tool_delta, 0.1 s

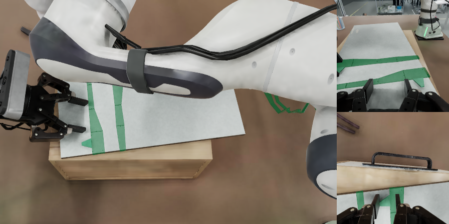R -71 683 385, 25 97 6, 96 -25 15, 31. L -116 688 268, 86 50 1, 1 0 -100, 57. Camera 917, 9 92 38, 100 -10 0

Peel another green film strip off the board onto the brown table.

R492501501499499499499 L487505501499496500499
